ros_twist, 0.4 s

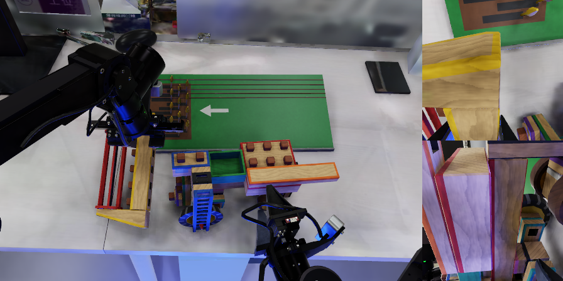R 284 -102 116, 94 33 -3, -3 1 -100, 87. L 397 131 99, 18 -9 -98, 0 -100 10, 32. Camera -1 -2 701, 57 1 -82, 8 -100 4

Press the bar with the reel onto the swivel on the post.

right_twist: {linear: {x: -0.001, y: -0.001, z: 0.000}, angular: {x: 0.00, y: 0.00, z: 0.00}}
right_gripper: {position: 0.088}
left_twist: {linear: {x: -0.042, y: -0.019, z: -0.106}, angular: {x: 0.12, y: 0.65, z: 0.30}}
left_gripper: {position: 0.000}
